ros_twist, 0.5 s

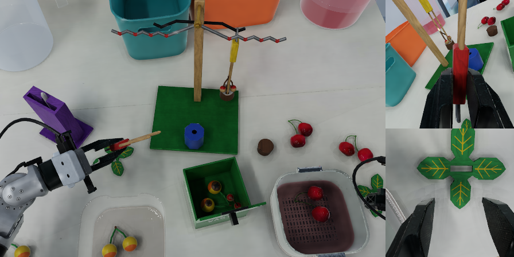R 212 -408 31, 20 -8 -98, -33 -94 1, 47. L 335 75 139, 43 -89 -13, -81 -32 -49, 12. Camera 80 -32 682, 45 -4 -89, -9 -100 0

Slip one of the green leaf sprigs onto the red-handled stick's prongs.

right_twist: {linear: {x: -0.002, y: 0.001, z: -0.026}, angular: {x: -0.01, y: 0.01, z: 0.00}}
right_gripper: {position: 0.031}
left_twist: {linear: {x: 0.000, y: 0.000, z: 0.000}, angular: {x: 0.00, y: 0.00, z: 0.00}}
left_gripper: {position: 0.005}
